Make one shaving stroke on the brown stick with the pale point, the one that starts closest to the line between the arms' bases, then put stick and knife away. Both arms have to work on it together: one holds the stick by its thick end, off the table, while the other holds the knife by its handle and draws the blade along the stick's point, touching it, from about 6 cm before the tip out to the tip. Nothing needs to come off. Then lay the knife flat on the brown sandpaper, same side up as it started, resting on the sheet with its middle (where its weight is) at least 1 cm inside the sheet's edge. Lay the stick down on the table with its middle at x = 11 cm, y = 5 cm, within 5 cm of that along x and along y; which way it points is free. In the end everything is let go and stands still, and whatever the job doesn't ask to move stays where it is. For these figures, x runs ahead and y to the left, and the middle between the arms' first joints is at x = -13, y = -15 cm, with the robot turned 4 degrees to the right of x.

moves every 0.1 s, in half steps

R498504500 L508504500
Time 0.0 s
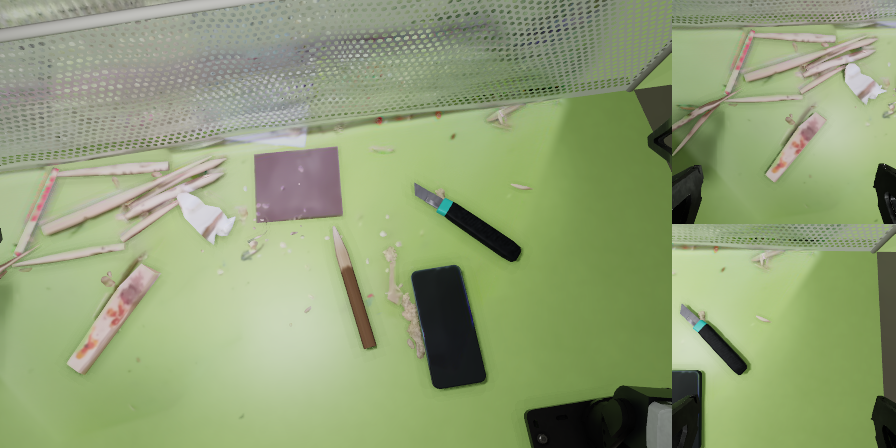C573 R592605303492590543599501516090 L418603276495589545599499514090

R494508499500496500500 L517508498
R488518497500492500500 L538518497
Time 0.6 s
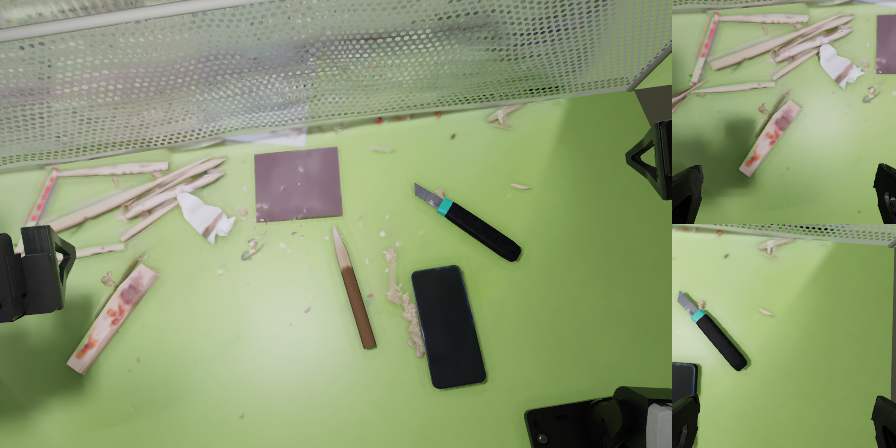C573 R590611302491591540598501521090 L432610274497591542600498509090

R466524497507476504500 L558524500510484502500
R467524500507476504500 L557524502510482502500
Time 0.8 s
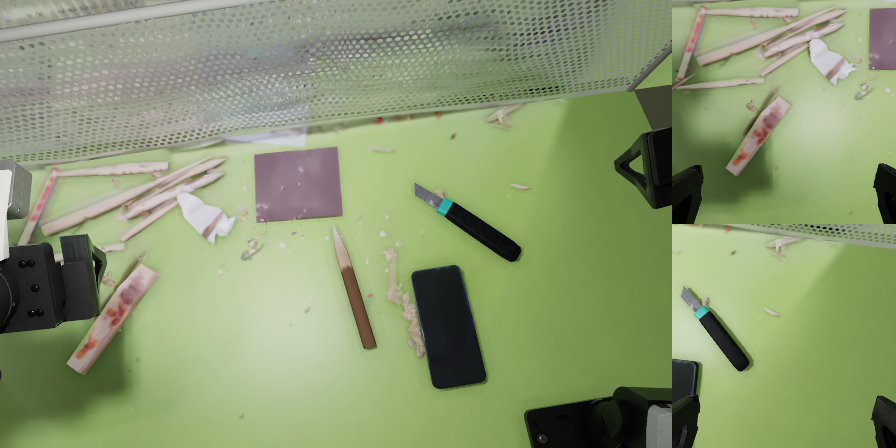C573 R588614302488591541597501526090 L437613273497591542600499510090

R463528499507474504500 L563526504510482502500
R471518499507480504500 L540516506508482500500
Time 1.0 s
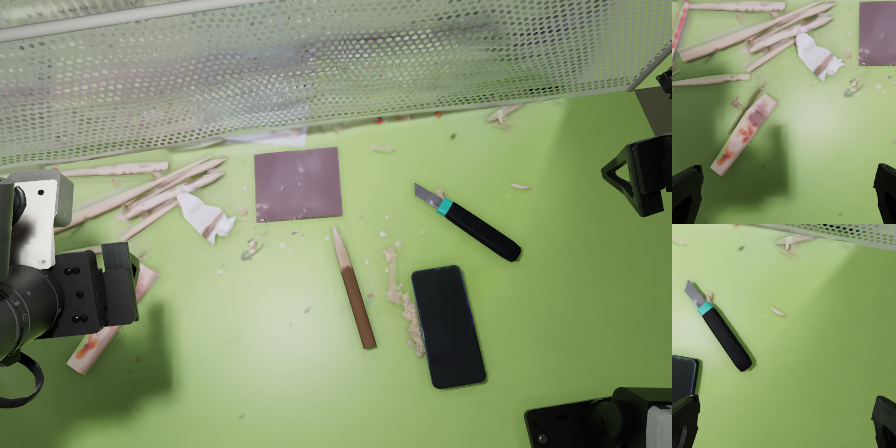C573 R586618301486591540595501532090 L446617272496591542600500509090

R471518499507480504500 L538516505510480501500
R469520498507480504500 L544518505510480501500
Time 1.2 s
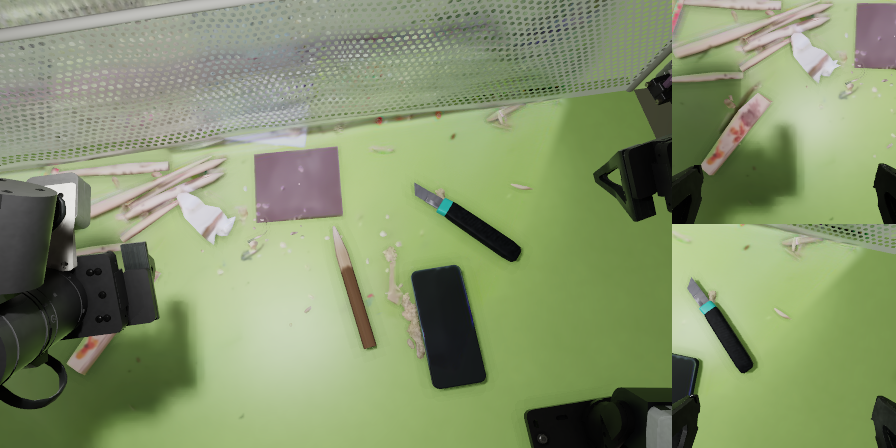C573 R584619302484590540594501535090 L449618272495590543599500513090

R464528495505476503500 L564528500508484502500
R470520495505480503500 L545518503508486500500
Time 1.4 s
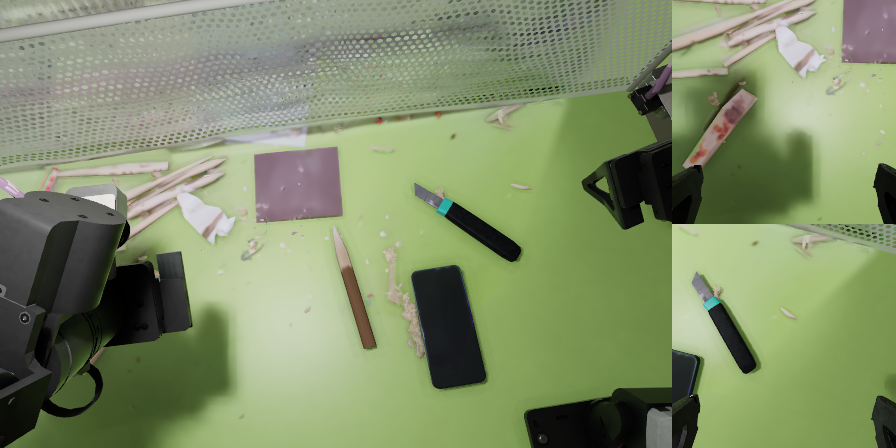C573 R583622301483590540592501538090 L454620271495590543599500512090

R472518497505480503500 L542522506508482502500
R470520497507480504500 L546526505508482502500
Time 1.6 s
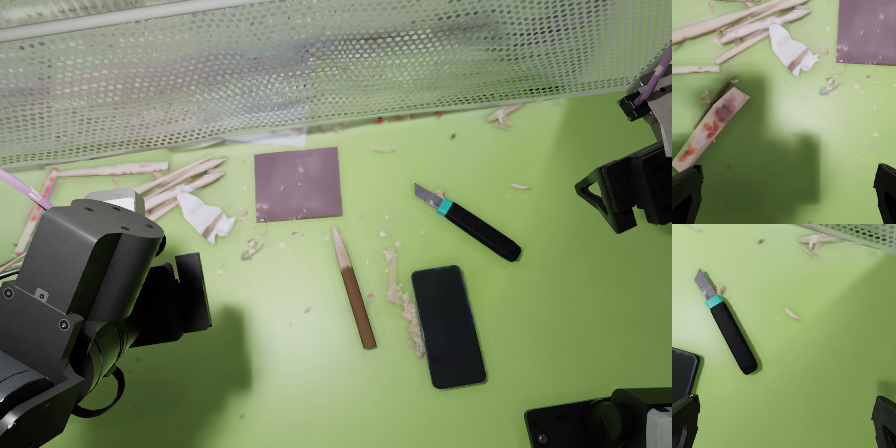C573 R582624301481590539591501542090 L457622271494590544599500514090

R464528495505476505500 L565534502506486501500
R470520495505480505500 L546526505506486501500
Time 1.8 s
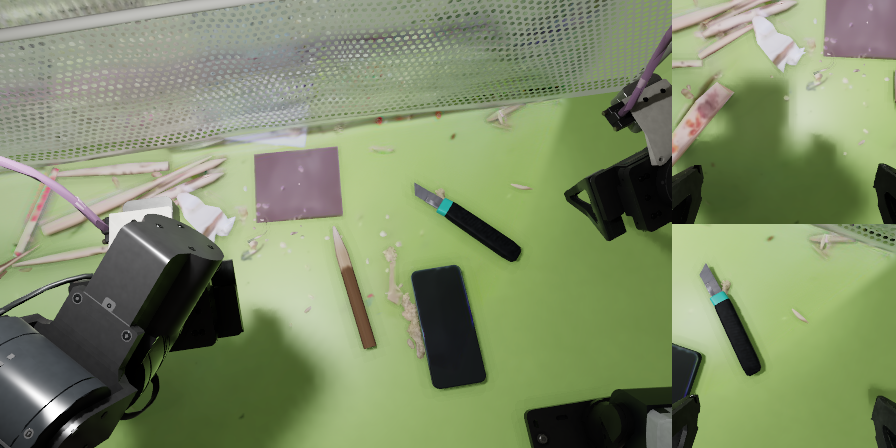C573 R580627301479590538589501546090 L464625270493590544599501514090

R472518497505480505500 L544524507506484501500
R469520498507478506500 L550524505508484502500
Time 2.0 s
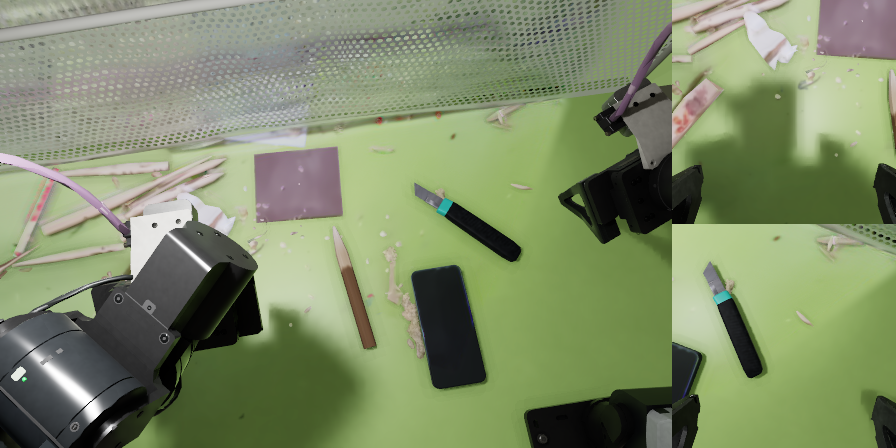C573 R578629301477590538587501550090 L469628270492589544599501517090

R464530495505476505500 L565534502506486501500
R468520494505480505500 L547524504506488501500
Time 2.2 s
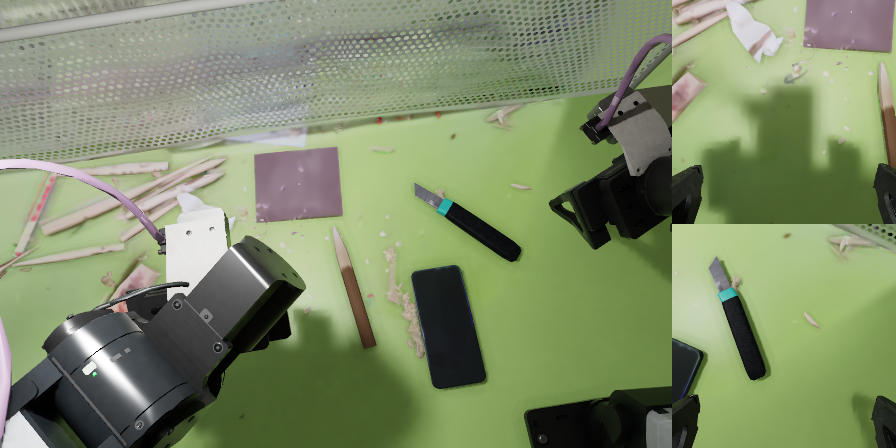C573 R576632300475590537584501554090 L475631269491590543599501517090

R468518494505480505500 L544522505508486500500
R468520496507478506500 L550522505508486500500
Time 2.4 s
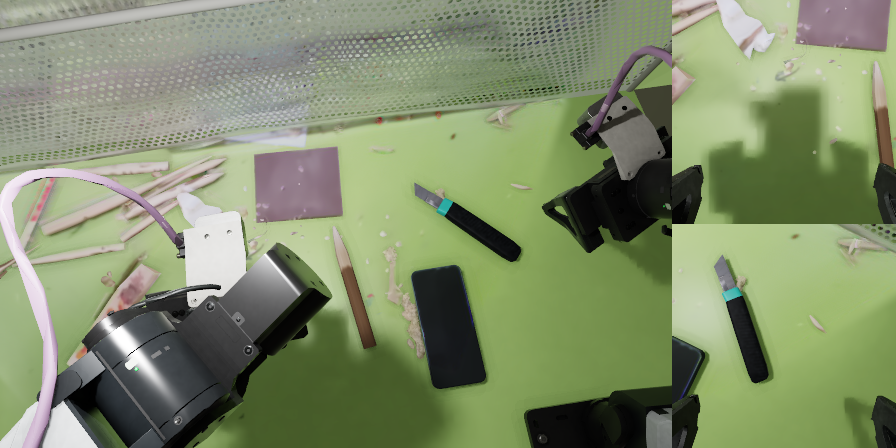C573 R575634300474589536582501557090 L479633269491589544598501519090

R465530493505476505500 L568530501508488502500
R471522493503480505500 L552522505508490502500
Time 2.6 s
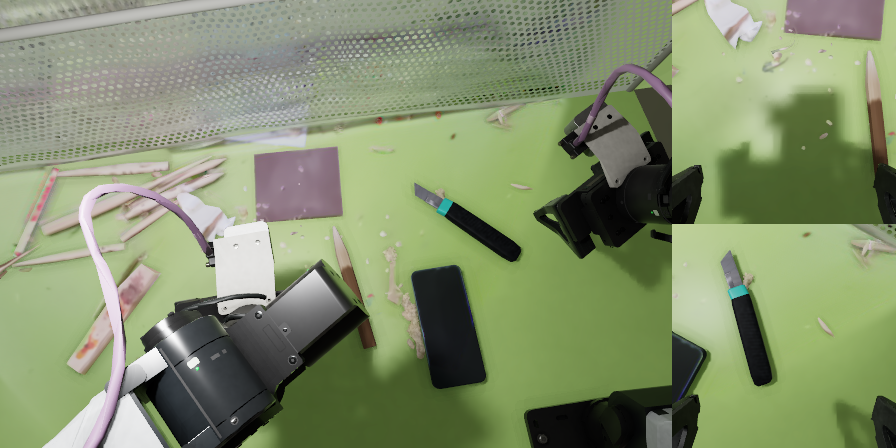C573 R574636300472589535580501560090 L483637268489590543598502519090

R470520497505480505500 L555514510511488499500
R469522498505478505500 L559508511511488497500
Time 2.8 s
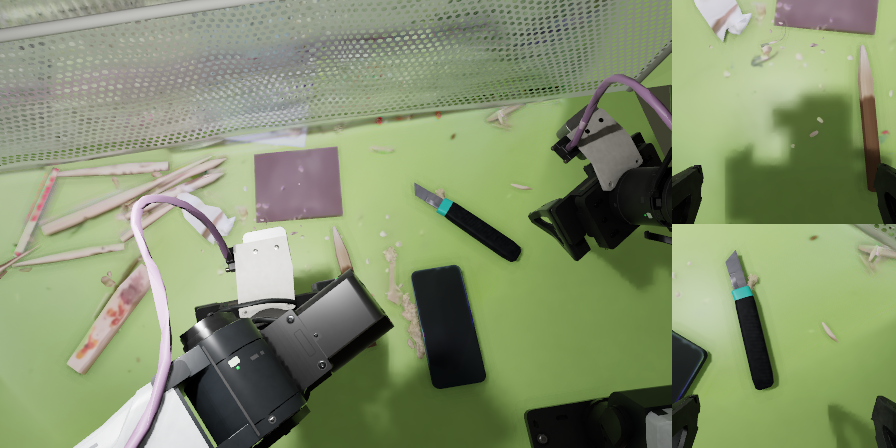C573 R572637300471589536578500563090 L487639267488590543598503520090

R465534493503476505500 L574516508511488499500
R471526493501480504500 L556514506508490500500
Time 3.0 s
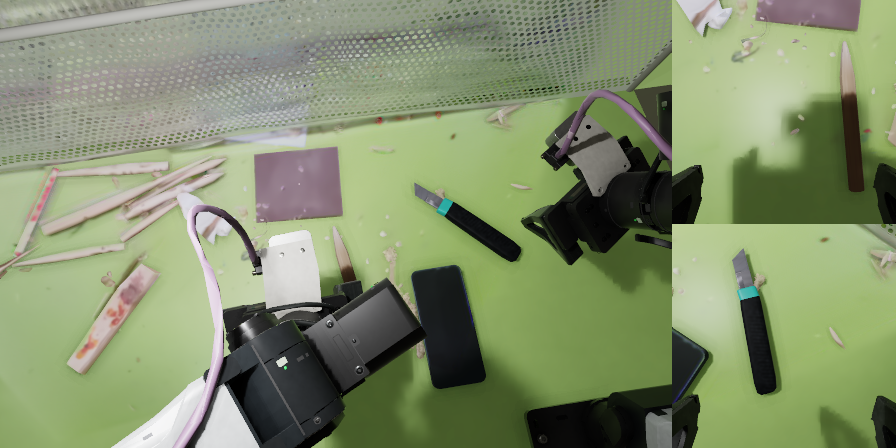C573 R571640299469588535575500566090 L493641267489589544598502521090

R468528494501480504500 L554516506508490500500
R470528495501480504500 L552514507508490500500
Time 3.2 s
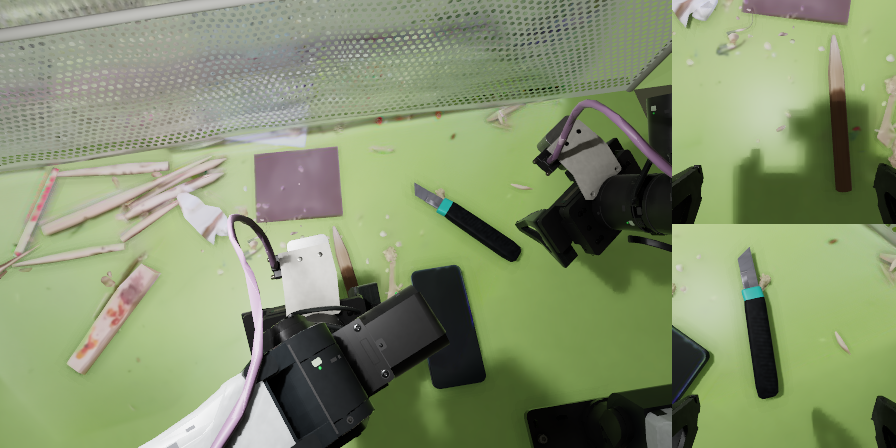C573 R569642299468588534572499569090 L498644267488589544597501523090

R469532492500480506500 L558514507508492502500
R473526493499482506500 L544514505507492504500
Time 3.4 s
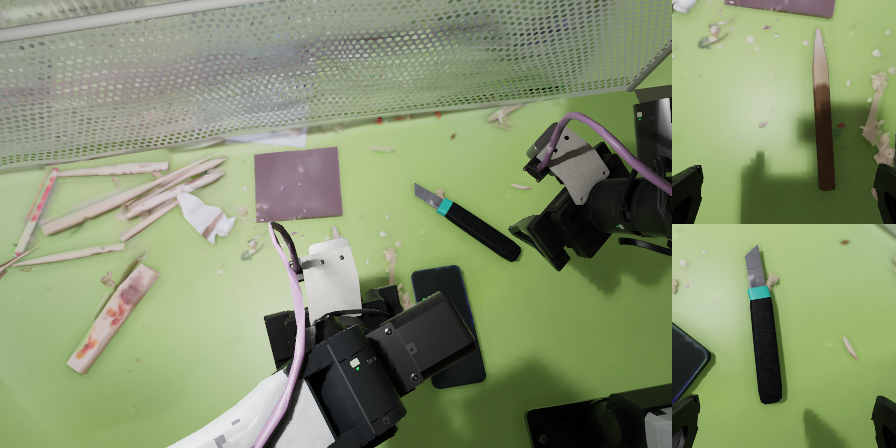C573 R567645299466588533569500573090 L504646267488589545597501524090

R475520494500484506500 L534510504508492502500
R476516496501486504500 L527504507508492502500
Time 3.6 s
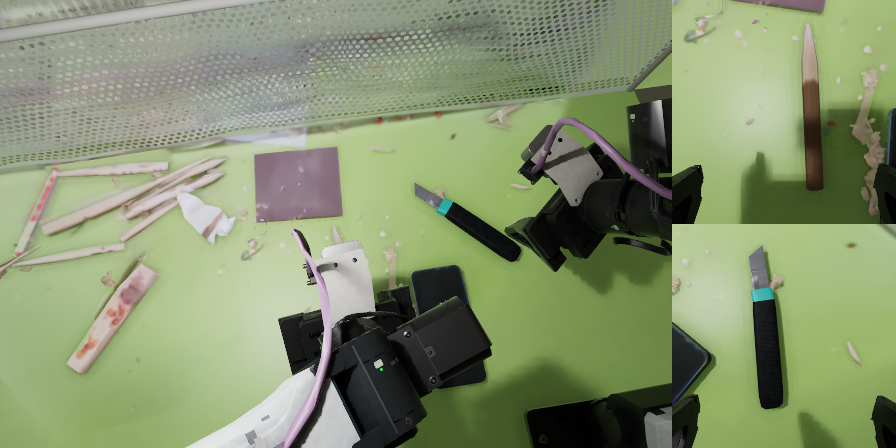C573 R566646299465588532567499574090 L507648267488589545597500525090

R477518492499486504500 L525502506506494501500
R480516491497488505500 L523502506505496503500
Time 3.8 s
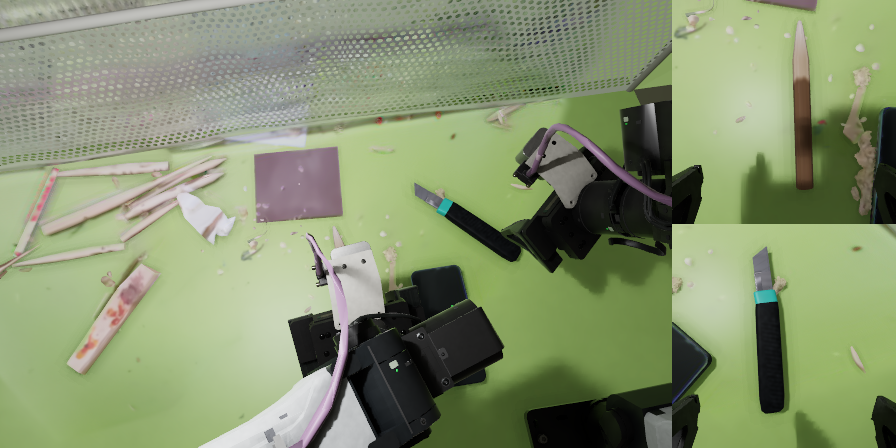C573 R565647299465588532566499575090 L509648267488588545597500526090

R484514492497490505500 L517502506505496505500
R484512490497490505500 L513502505505498505500
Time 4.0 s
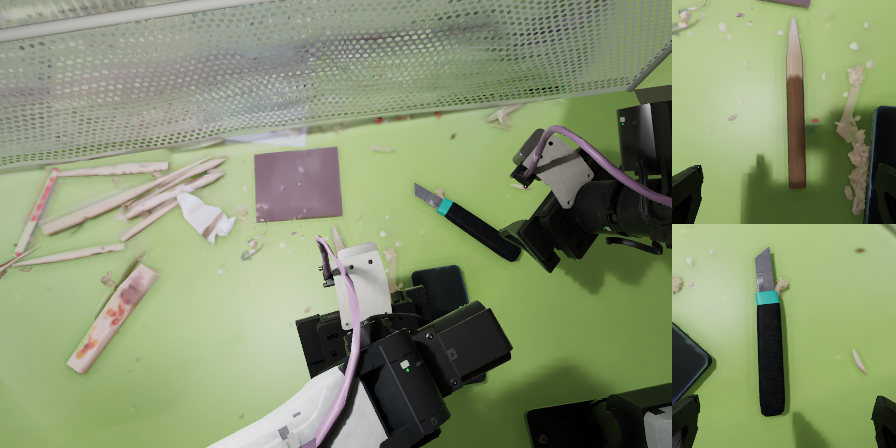C573 R565647299464588532564499577090 L511649267488588545596499526090

R484512490497490503500 L509502504505498505500
R485514488497490503500 L509502504505498505500
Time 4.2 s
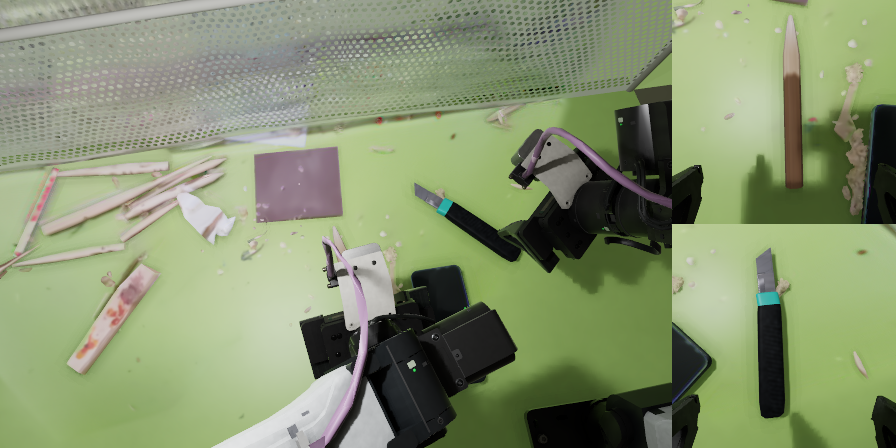C573 R564648299463588532563499577090 L512650267488588545596499527090

R485516488497490505500 L513502505505498505500
R486514488497492505500 L511500505505498505500
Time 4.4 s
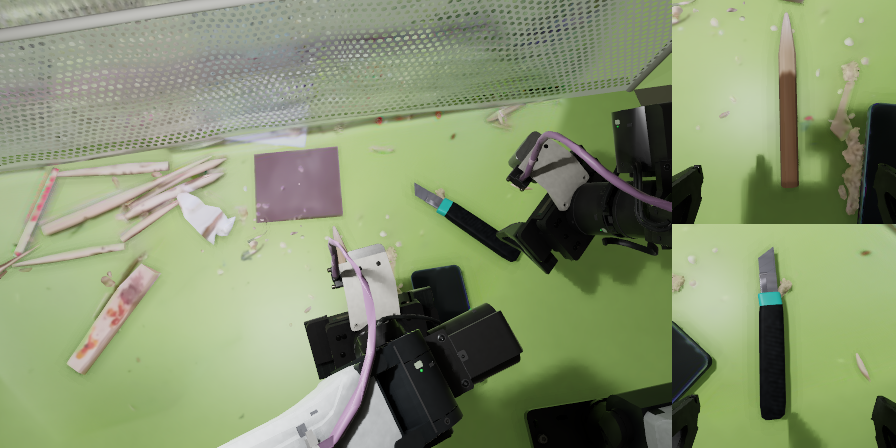C573 R564649299463587531563499578090 L513650267488588545596499527090

R486510488497494505500 L503498505505498505500
R488506491497494503500 L499496506505498505500
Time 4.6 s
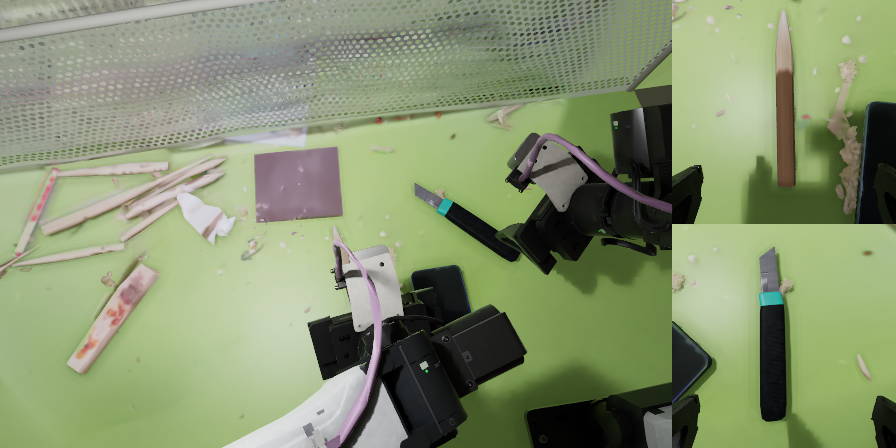C573 R564649299463587531562499578090 L514651266488588545596499527090

R488506489497494503500 L497494505505498505500
R488506489495494503500 L497494505505498505500
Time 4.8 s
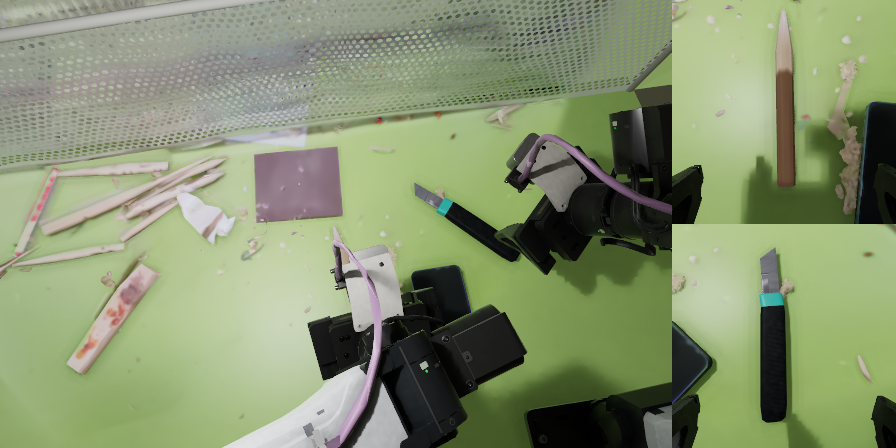C573 R564649299463587531562498578090 L514651266488588545596499527090

R490506489495496503500 L497494505505498505500
R492506490495496503500 L495496505504498507500
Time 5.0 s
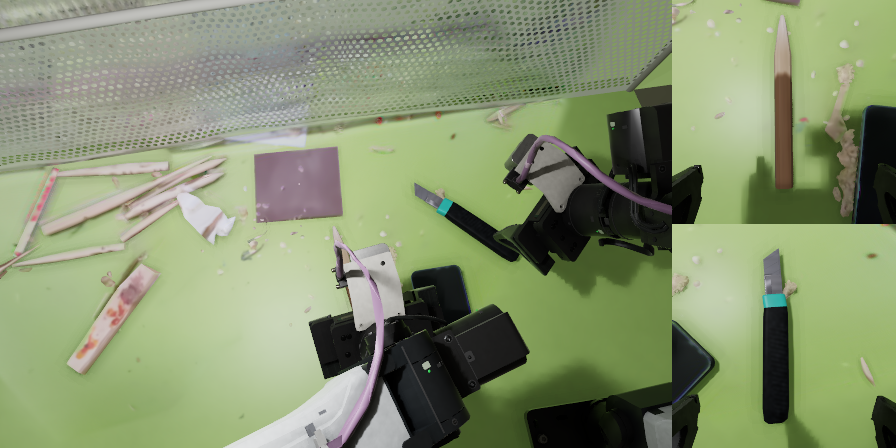C573 R563649299462587531561499579090 L514650267488588546596499528090

R494504492 L493498502502500507500
R498504493 L494500500
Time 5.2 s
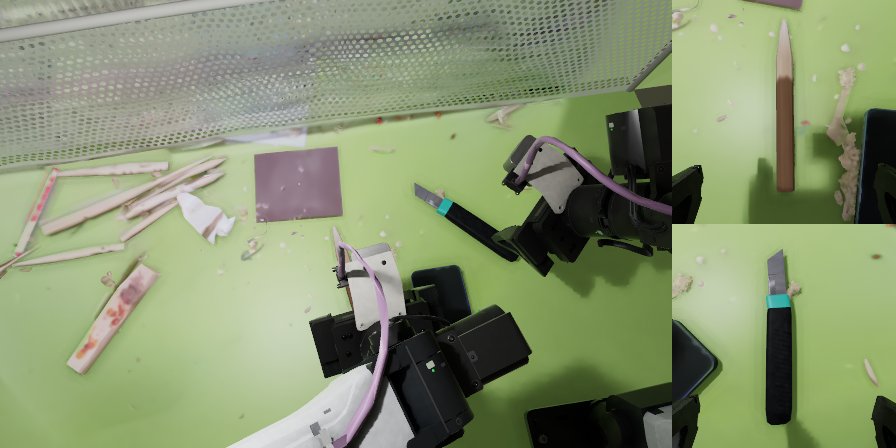C573 R563649298461587530561500579090 L514650267486587547596500528090

R499502496 L496500499
R501502496
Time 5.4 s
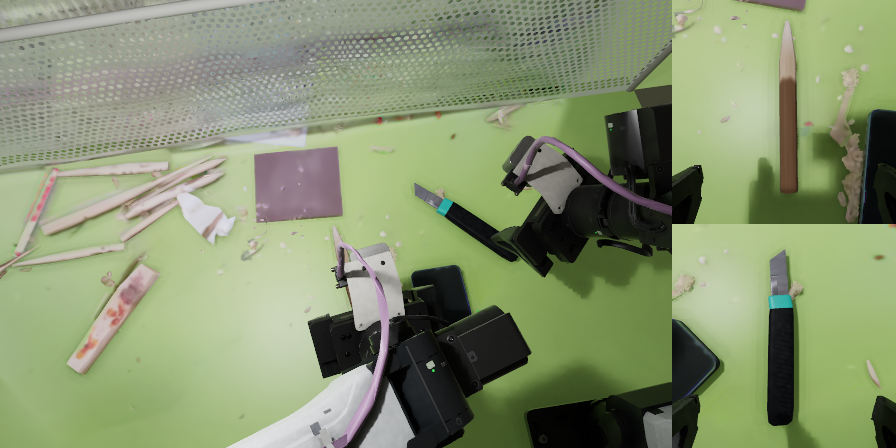C573 R562649298461587529560500580090 L514650267485587547596501528090

hold
hold
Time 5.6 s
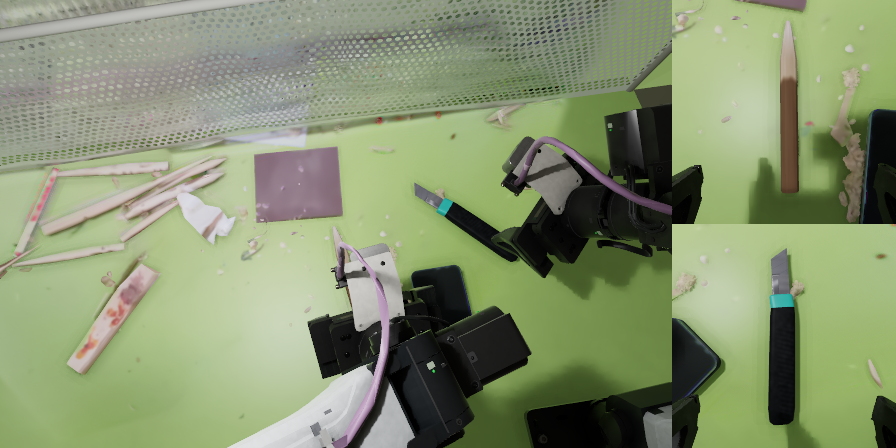C573 R562650298461587529560501580090 L513650267485587547596502528090

hold
hold
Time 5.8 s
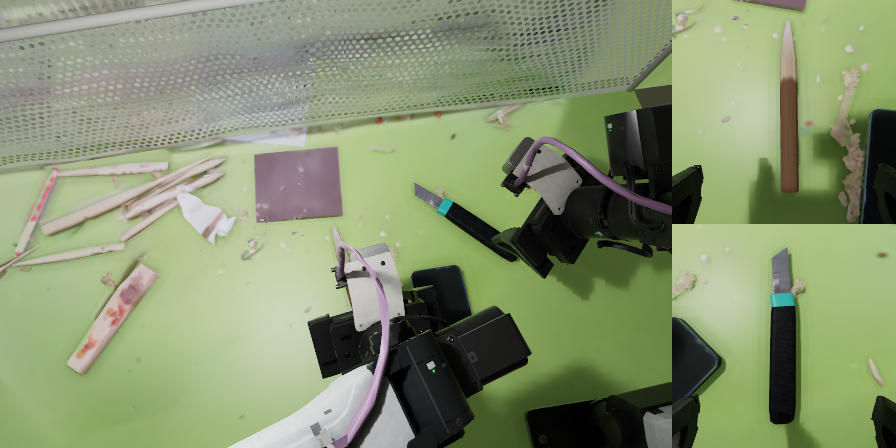C573 R562650298461587529560501580090 L513650267485587547596501528090

hold
hold
R495520505500500500487 L502522499500500498485
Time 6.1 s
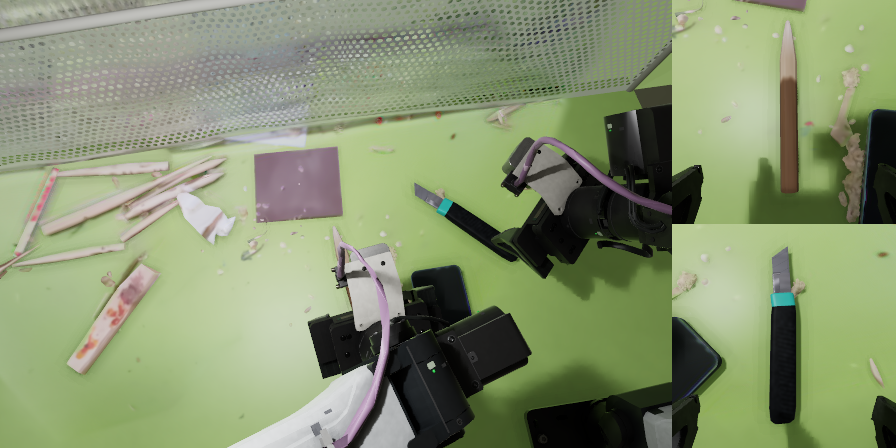C573 R562650298461587528560501580087 L514650267485587547596501528087

R490542508500502500487 L503542497500500498485
R482566512502502500469 L502570492500500500463
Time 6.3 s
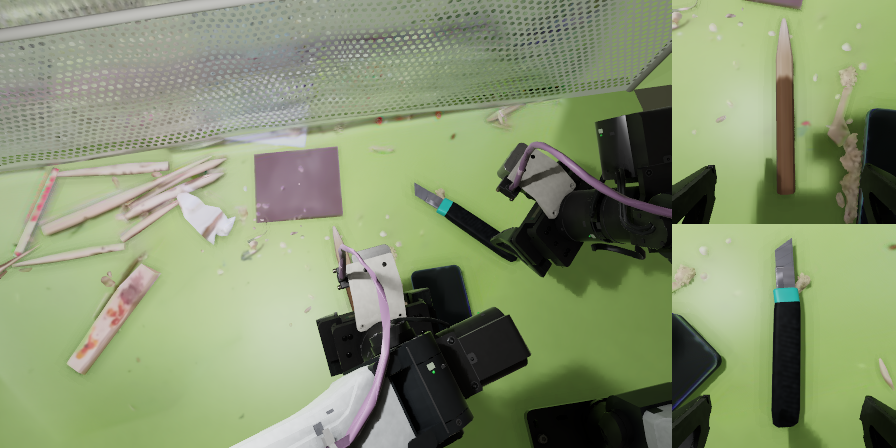C573 R562653297461588527560502580077 L514651267486587548596500527076

R479574519504502501476 L499590489498500501471
R478566531510504502487 L500590492500500500484
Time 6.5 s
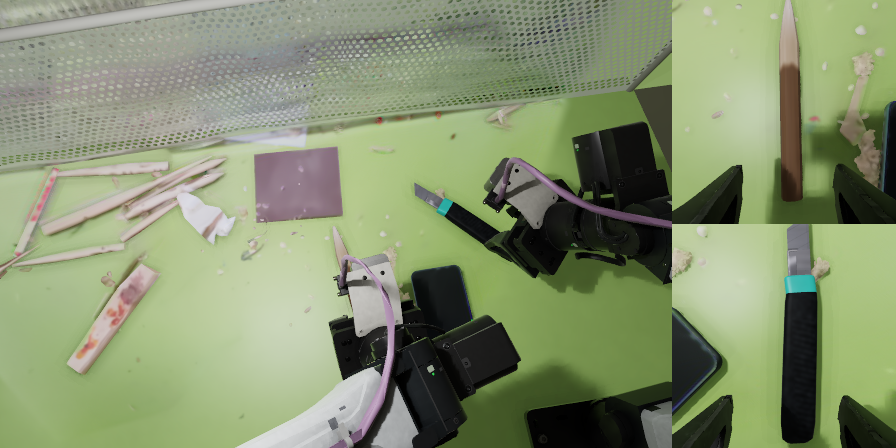C573 R560662295461589523559505581054 L513659266484587547596504527047

R484538537514506502500 L503562497
R488528538516506502493 L506550500502498492493
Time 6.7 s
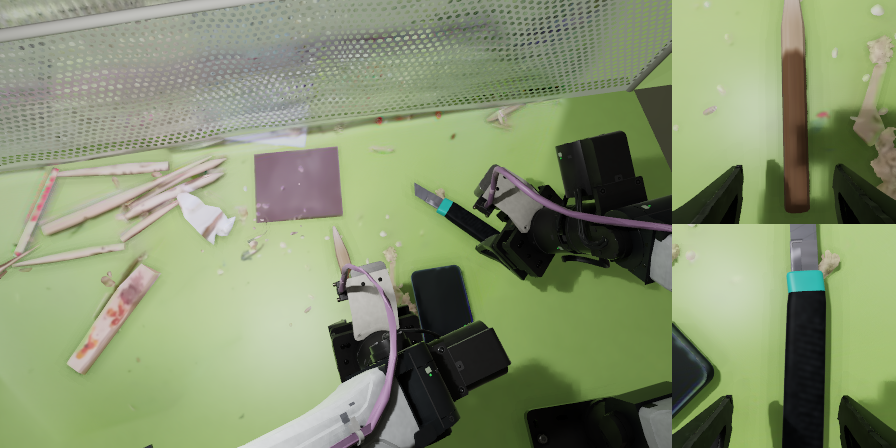C573 R559666296460589523559505581053 L513664266484587547596504527045

R491524537514506502493 L508542500502498492493
R495530530512506501500 L502546499
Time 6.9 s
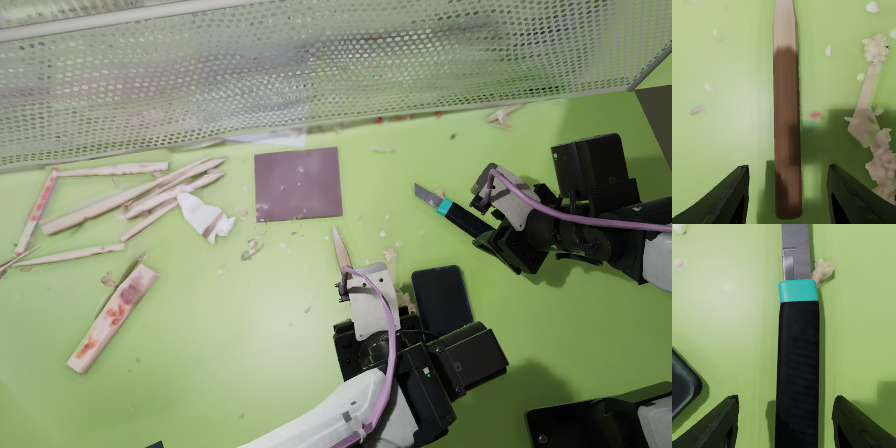C573 R558669298460588525559504581048 L514667266485587547596502527040

R496530524509506498500 L499546498
R497520522511506499500 L497540497
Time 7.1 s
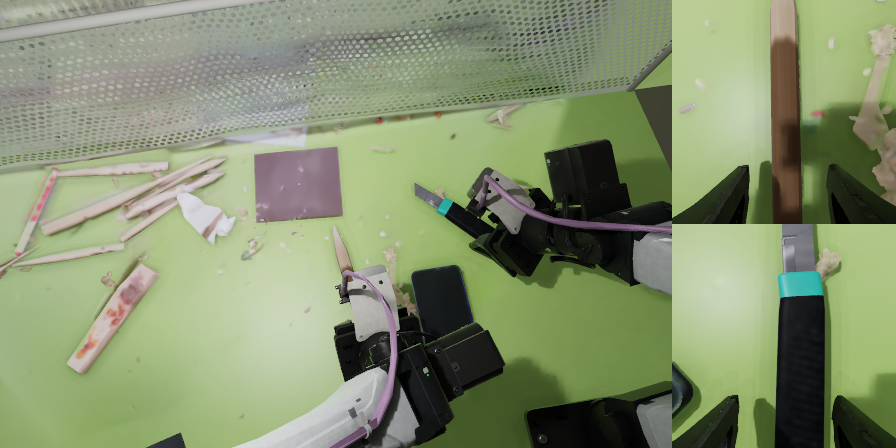C573 R558672297460588524559505580048 L514669266485587547596502527040

R496510524511506499500 L497528497
R498508522508506500500 L495524495
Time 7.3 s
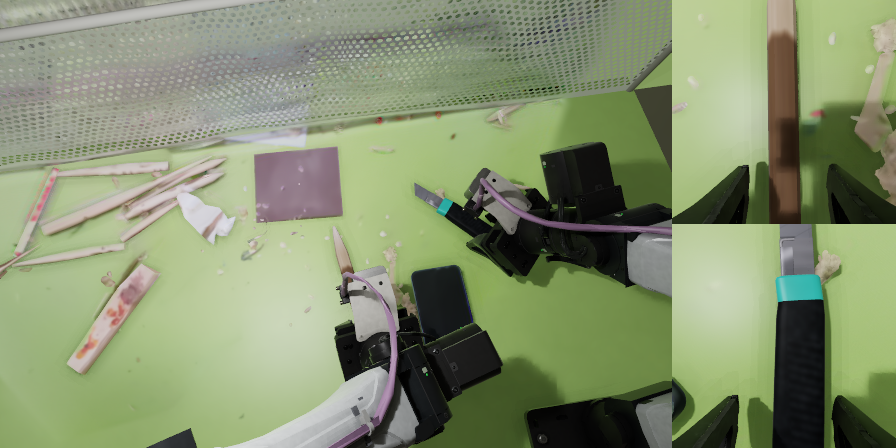C573 R558673298460588526559503580048 L515671266486587547596501527040

R499510518506504500500 L493526494
R500514516506504500500 L491530494
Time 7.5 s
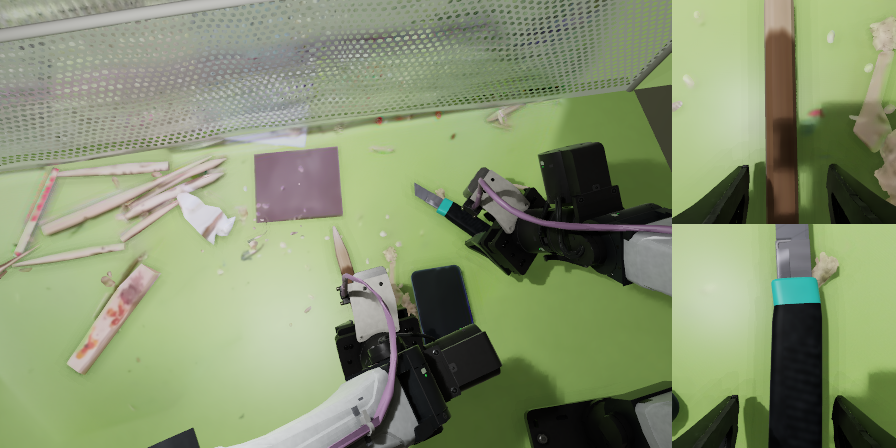C573 R557674299460588526559503580048 L515672266486587548596500527040

R501516513506504500500 L491532494
R501512513506504500500 L491528496
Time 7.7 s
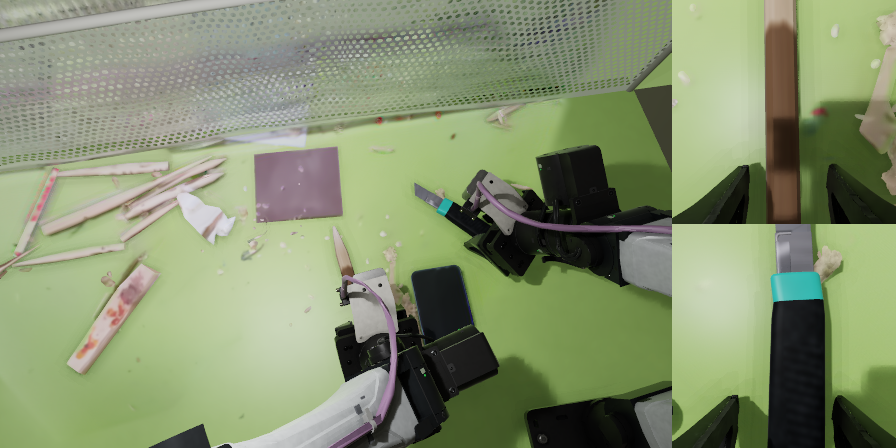C573 R557676299460588526559503580048 L515674266486587548596501527040

R500506515506504500500 L493520496
R500502515504504499500 L493514494
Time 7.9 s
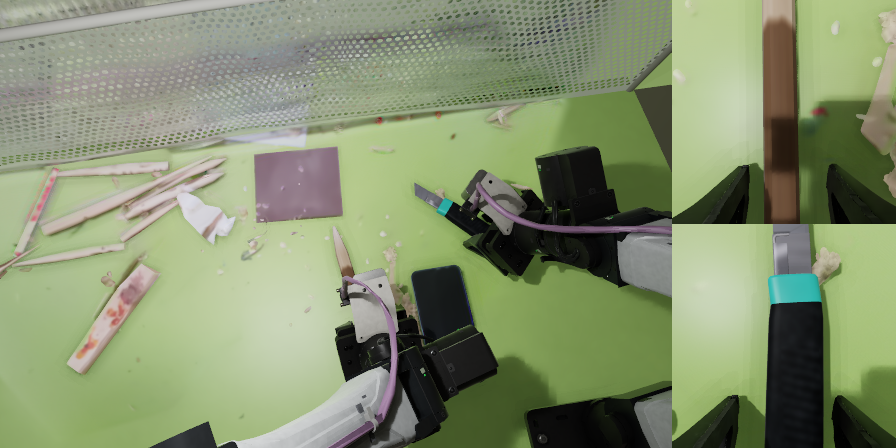C573 R557676299459587527559503580048 L515674266486587548596500527040

R501502511 L491512494
R502502509 L489512493
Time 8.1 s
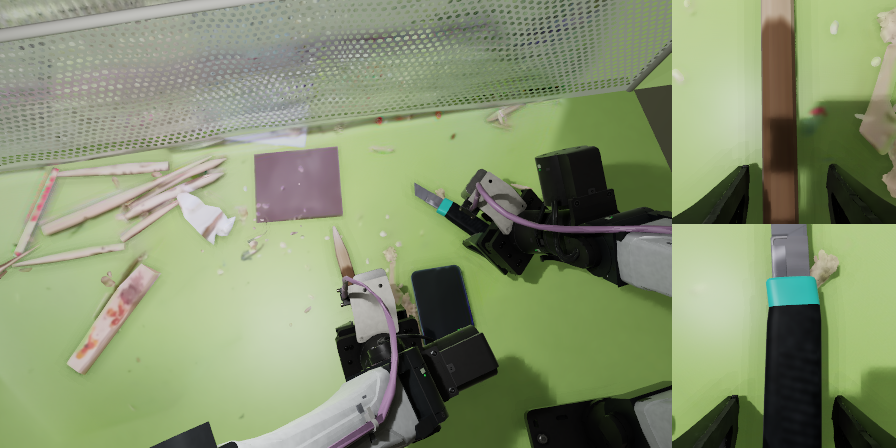C573 R557676300459587528559502580048 L515675266486587548596500527040

R502500507 L489512495
R502502507 L491510496
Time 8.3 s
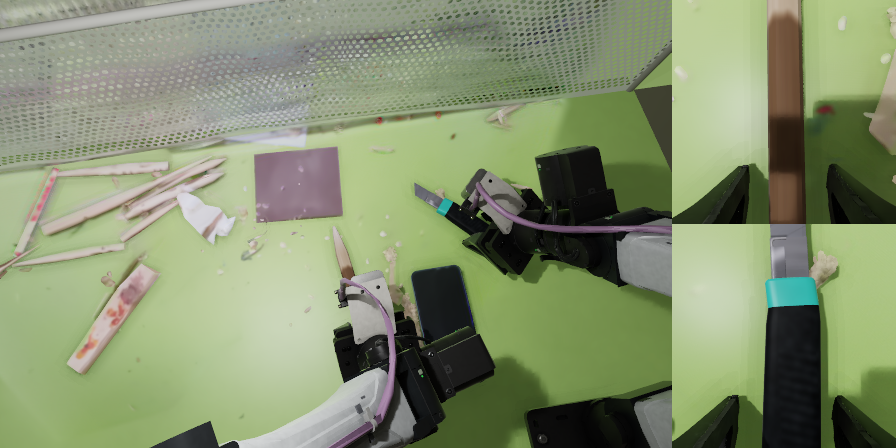C573 R557676300459587528560502580048 L514675265486587547596501527040

R502500507 L497506497
R503502505
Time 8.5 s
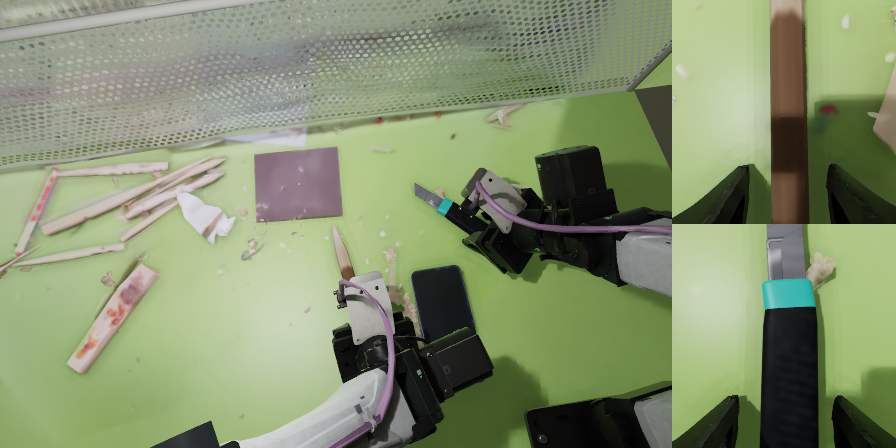C573 R557676300459587528560502580048 L514676265486587547596501527040

R503500503
R503500503
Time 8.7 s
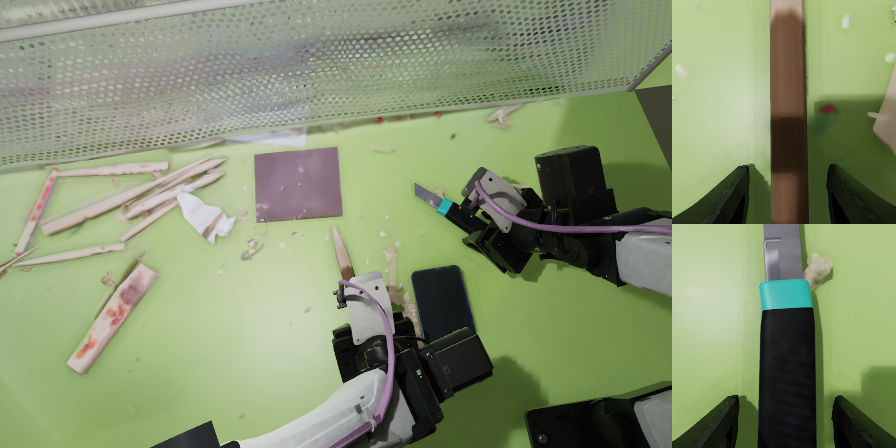C573 R557676300460587529560502580048 L514676265486587547596501527040

hold
hold
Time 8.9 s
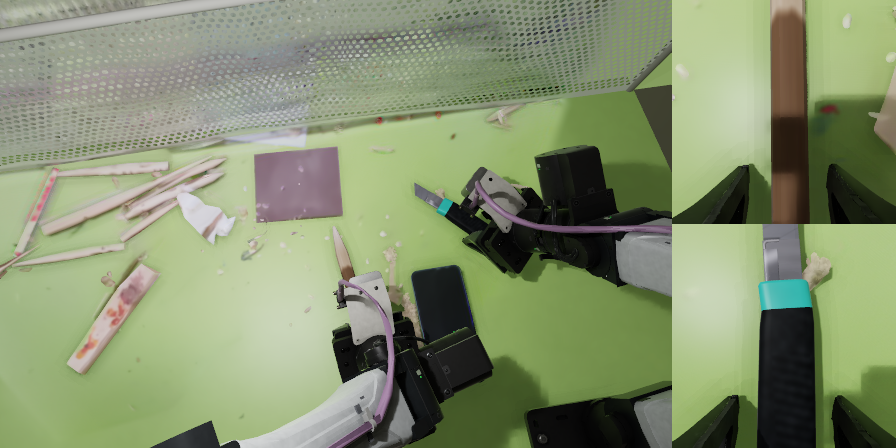C573 R557676300460587529561501580048 L514676265486587547596501527040

R502500500500500498460 L498502500500500500460
R502500500500500498460 L498502500500500500460
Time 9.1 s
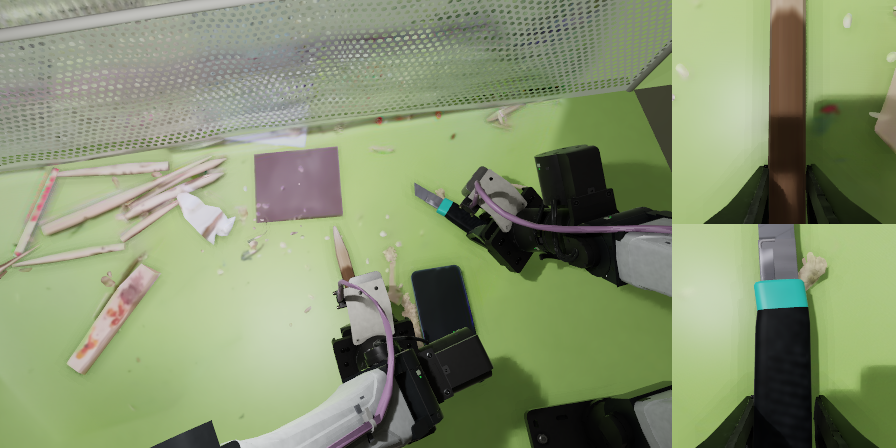C573 R558676301461587530561501579029 L514676265486587547596501527018

R500500498498500500471 L500500500500500500482
R500502498500500500475 L500500500500500500484
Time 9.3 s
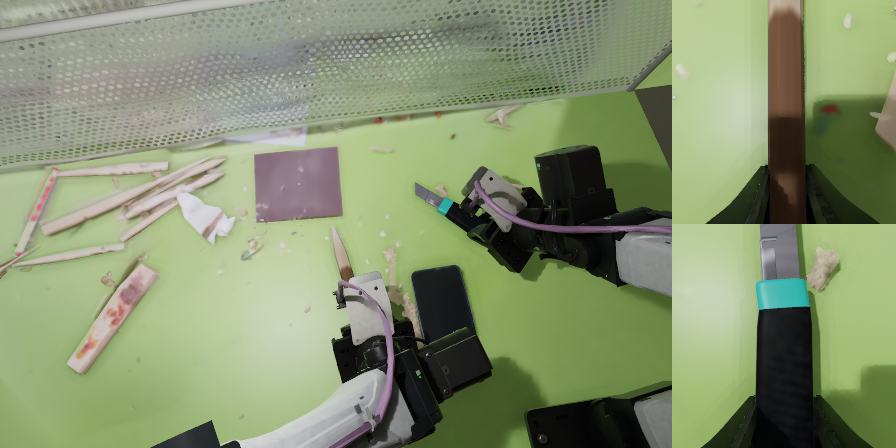C573 R558676301461587530561501579026 L514676265486587548596501527017

R500502498500500500475 L500500500500500500484
R500502498500500500475 L500500500500500500484
R500488498 L500492500
R500474498 L500484500
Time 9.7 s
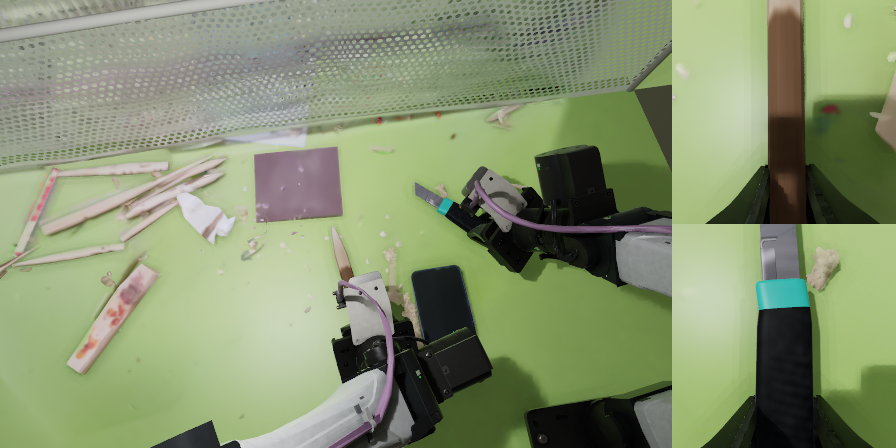C573 R558676301461587529561501579026 L514676265486587548596501527017

R487448493498494500490 L494470499500502500490
R473424491498490501490 L490454499500504500490
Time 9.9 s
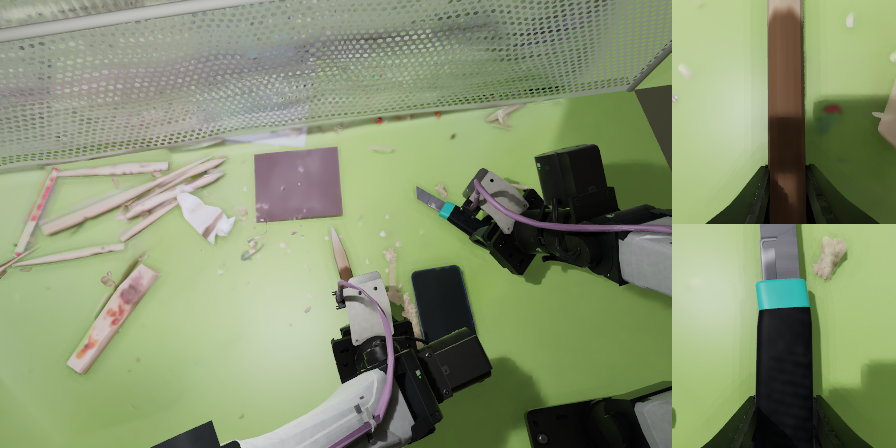C573 R558674299462589526560502580026 L513676265485587547596502527017

R443418490499480506490 L479446501500510500490
R426426483500474508490 L469442500500514498490
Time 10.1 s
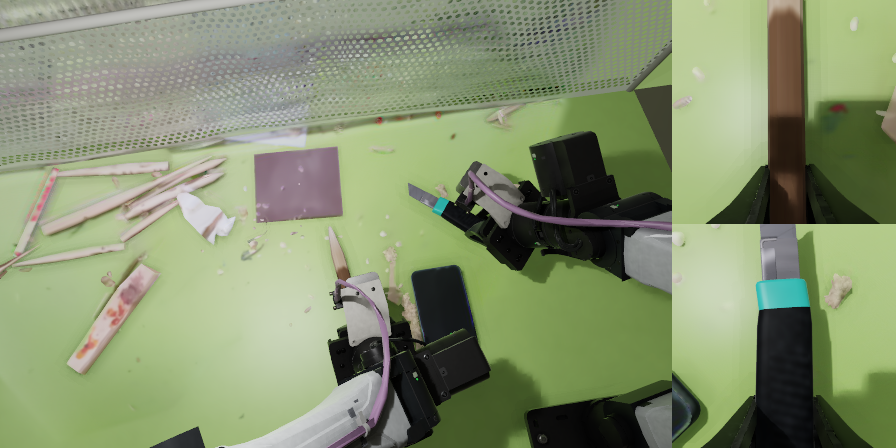C573 R553668299461589524556502583026 L512674264485587547597502526017

R426446473496472507490 L467446502500518498490
R424456466492470508490 L464454505501518496490
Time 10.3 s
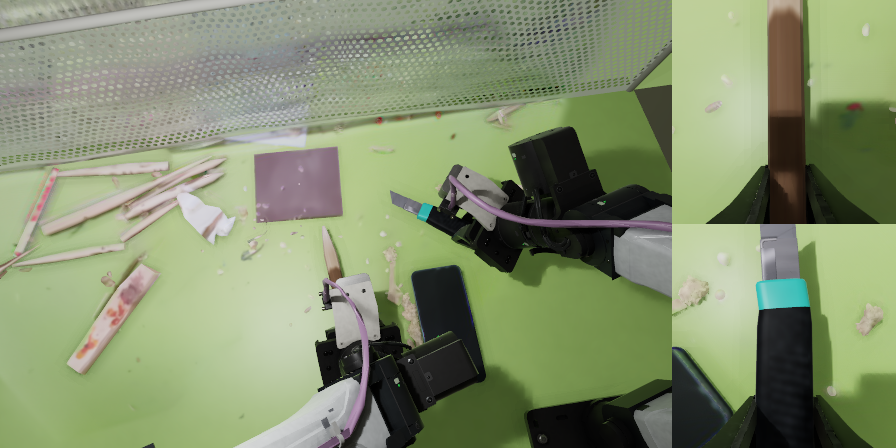C573 R548666296460589519549504587026 L508671264486587547597503522017

R417456471491470510490 L465460510501520496490
R408454473493468513490 L465460510501522494490
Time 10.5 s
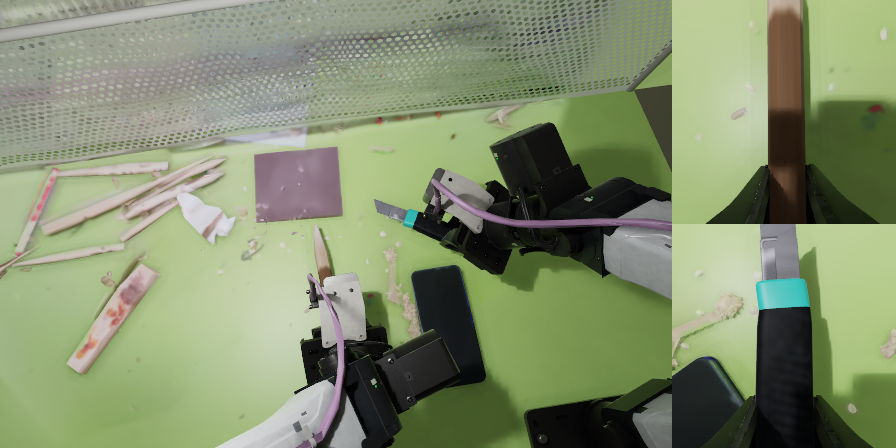C573 R542663294458590515543505590026 L504670264487587547598504518017

R407460468490466514490 L468460511502524492490
R408462464488466514490 L469458509502526492490
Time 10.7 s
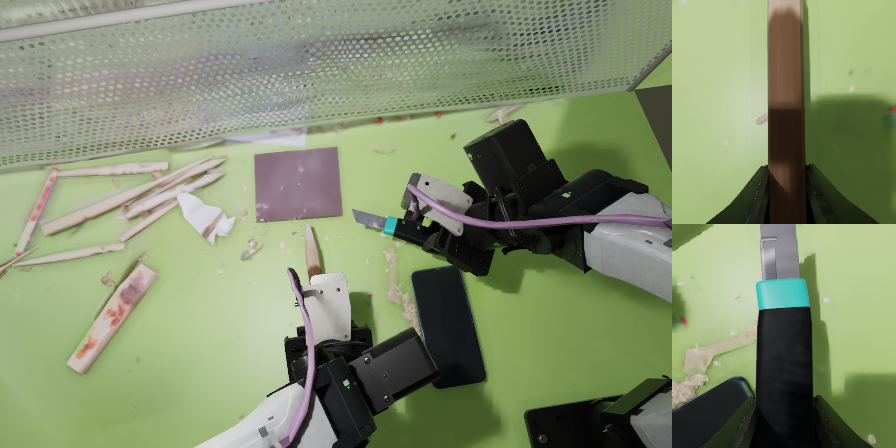C573 R537662292456589510537507593026 L500668263489588547599505515017

R409462467488466514490 L471460509504526493490
R434466477493474513490 L487466509504520493490
